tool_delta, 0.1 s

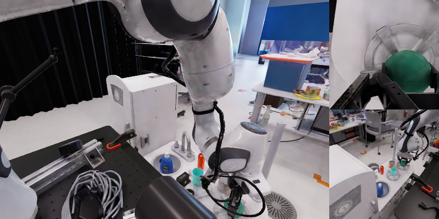R 249 580 388, 1 100 0, 54 -1 84, 55. Camera 619, 0 43 90, 100 0 0

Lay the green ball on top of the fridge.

R526494437501501500460
